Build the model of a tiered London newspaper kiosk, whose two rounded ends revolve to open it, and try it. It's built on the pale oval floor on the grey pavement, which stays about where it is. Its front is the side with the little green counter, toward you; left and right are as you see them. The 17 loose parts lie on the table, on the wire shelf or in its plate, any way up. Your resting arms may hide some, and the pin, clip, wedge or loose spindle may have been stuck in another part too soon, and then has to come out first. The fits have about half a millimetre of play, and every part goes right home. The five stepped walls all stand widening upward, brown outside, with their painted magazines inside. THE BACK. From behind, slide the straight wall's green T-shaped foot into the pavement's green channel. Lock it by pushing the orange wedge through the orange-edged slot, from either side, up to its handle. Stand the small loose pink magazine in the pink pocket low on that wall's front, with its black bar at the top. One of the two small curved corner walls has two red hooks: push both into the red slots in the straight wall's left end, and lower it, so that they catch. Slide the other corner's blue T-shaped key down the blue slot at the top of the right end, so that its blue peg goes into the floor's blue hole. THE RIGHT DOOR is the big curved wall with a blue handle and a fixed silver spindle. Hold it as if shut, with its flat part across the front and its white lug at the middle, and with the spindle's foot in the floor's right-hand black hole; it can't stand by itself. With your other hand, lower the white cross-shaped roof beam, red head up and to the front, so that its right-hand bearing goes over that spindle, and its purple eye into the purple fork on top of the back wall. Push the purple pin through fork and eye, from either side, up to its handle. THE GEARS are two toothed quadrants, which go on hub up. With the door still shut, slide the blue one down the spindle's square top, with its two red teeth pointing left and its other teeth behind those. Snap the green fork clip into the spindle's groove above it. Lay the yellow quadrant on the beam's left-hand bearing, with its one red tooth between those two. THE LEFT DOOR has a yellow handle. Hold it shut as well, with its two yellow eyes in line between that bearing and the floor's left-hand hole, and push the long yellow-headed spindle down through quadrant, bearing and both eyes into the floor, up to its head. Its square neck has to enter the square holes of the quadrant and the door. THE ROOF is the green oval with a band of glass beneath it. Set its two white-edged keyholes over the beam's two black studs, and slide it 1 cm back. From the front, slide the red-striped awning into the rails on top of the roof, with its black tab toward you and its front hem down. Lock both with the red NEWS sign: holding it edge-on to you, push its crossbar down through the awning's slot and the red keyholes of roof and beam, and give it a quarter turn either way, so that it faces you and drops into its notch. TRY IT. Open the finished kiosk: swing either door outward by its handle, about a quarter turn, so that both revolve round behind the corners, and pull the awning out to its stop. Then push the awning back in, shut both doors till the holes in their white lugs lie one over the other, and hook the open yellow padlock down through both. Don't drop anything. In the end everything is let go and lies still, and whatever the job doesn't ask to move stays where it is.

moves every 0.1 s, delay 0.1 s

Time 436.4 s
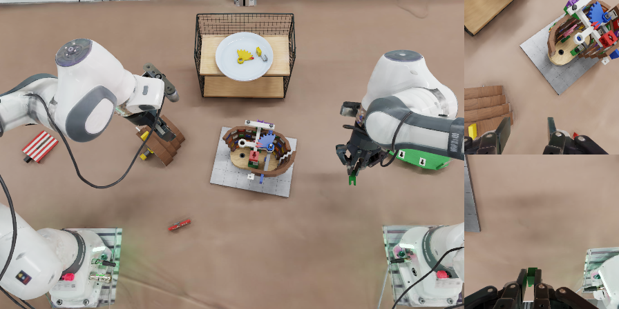C571 R576715313498591459599497488011e642594259 L453701336528596499559482422043e366595249

R459478523511553498490 L586516490509540488500
R454492527509555500490 L588517490511540488500
R453503529506555502490 L589518491512539488500
R453508530504556504490 L590519490513539488500
R454513529501556507490 L577518493511532490500
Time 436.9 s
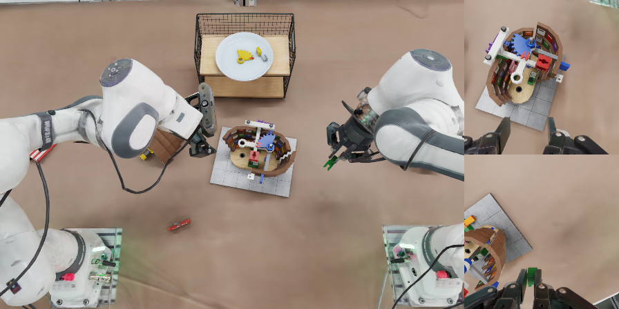C571 R559706320477595480570502428011e646596247 L482704328543590495509491401043e376593261

R455516529499555509490 L564517497509526492500
R459520527496554511490 L543514502506516496500
R463523525494553512490 L527510504503509498500
R464527521494544511490 L517507504501504499500
R463530517494534509490 L513505503
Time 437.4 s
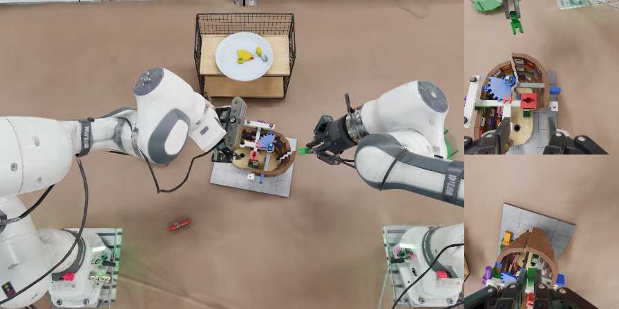C571 R543710329454589505500506400011e641595249 L499707326549587493483502401043e387595268

R467526512495521505490 L511506502
R471522509496511502490 L511506502
R475513508497506501490 L510507501
R478507507498503502490 L508506501
R481503506498502502490 L506505501
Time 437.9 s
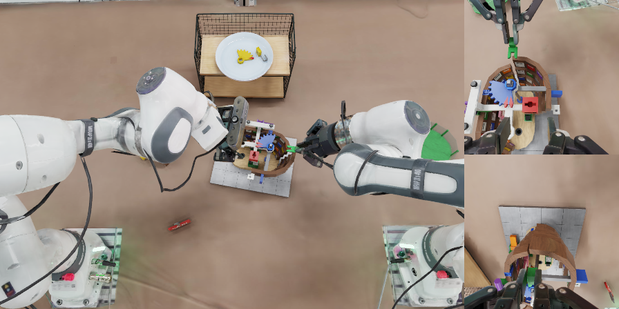C571 R539717331453587511483503402011e634594256 L501708326549587492482502402043e388595268

R483502504 L503502501
R484502504
R485503504 L499498499
R486504504 L498497499
R490506503 L497498499
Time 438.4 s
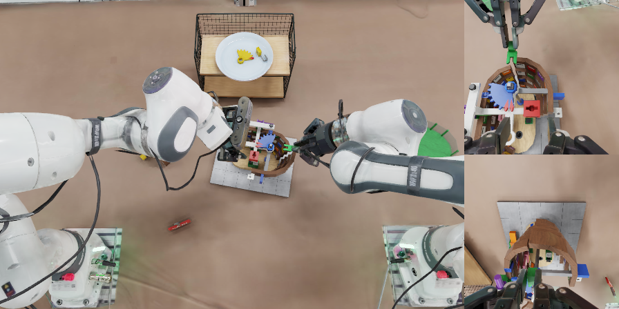C571 R536716331451587510482502402011e633594258 L502709327549587492482501402043e391595270

R495506502 L497498499
R499504501 L497498499
R501500500 L497498499
R502498500 L497498499
R502496500 L497498499
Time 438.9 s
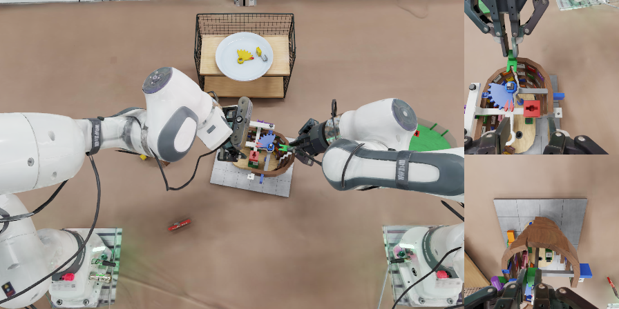C571 R534719332452587510481501402011e630594262 L502709327549587492482501402043e391595270

R502496500 L497498499
R502497500 L497498499
R503497499 L497498499
R503497499 L497499498
R503497499 L497500498
R502497499 L497501498
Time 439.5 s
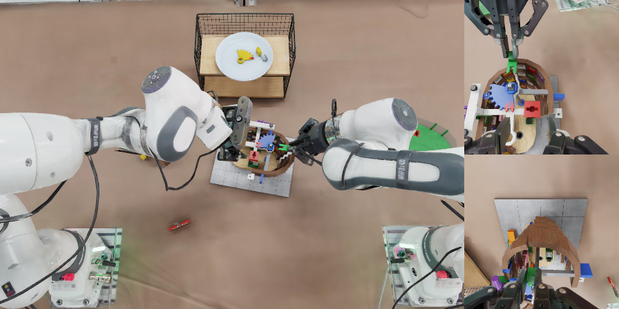C571 R534718332452587510482501402011e630594262 L502709327550586492482502402043e390595269

R502497498 L498501499
R502498498
R503499498
R503501497
R503502497
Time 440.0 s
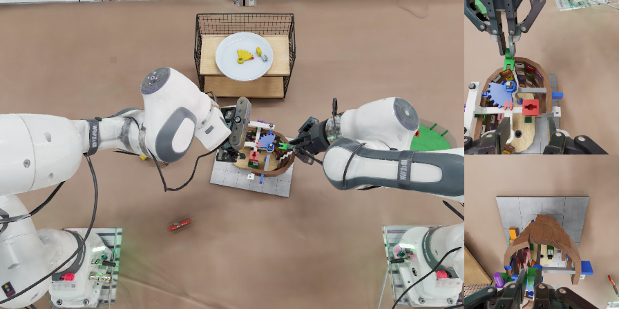C571 R534717332451587510482502402011e631594261 L501709327549587492482501402043e390595269

R503502497
R502501498
hold
hold
hold
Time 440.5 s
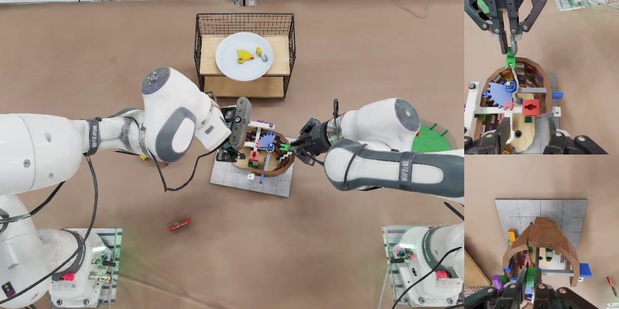C571 R535718331452587510482501402011e631594261 L501709327549587492482501402043e390595269

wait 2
L502503501
L505506501
L509511502500501500500
L513516502
L515520502
L517522503
L519522504
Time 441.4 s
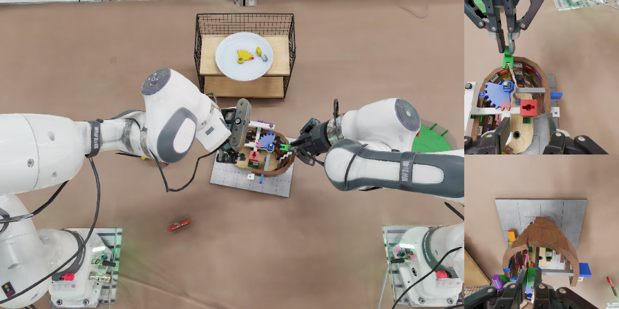C571 R535718331451587510482501402011e631594261 L502711326549586491481501402043e391596270

L521521505
L521520505
L521520504
L520520504
L520520504
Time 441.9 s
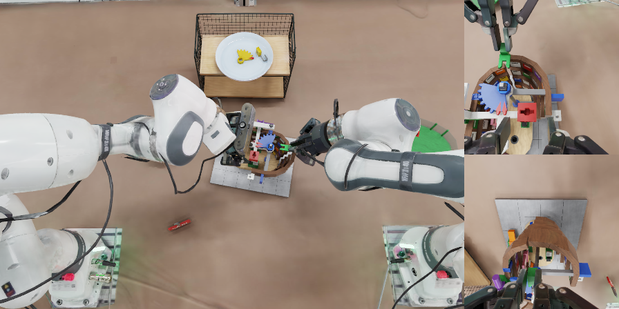C571 R535718331451587510482501402011e631594261 L504716325549587490481500402043e395597272

L519519504
L519518504
L518516504
L516514504
L514511504
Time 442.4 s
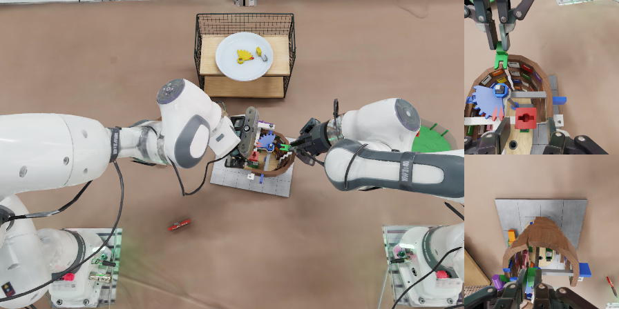C571 R535718331451587510482501402011e631594261 L506719325549587490481500402043e399598274

L513509504
L513508504
L512508504
L512508504
L511508504
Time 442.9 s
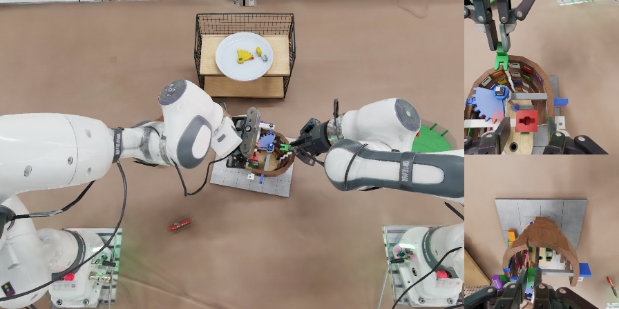C571 R535718331451587510482501402011e631594261 L508720326549586491481501402043e400599274

L508507503
L505504502
hold
L499498500
L498496499
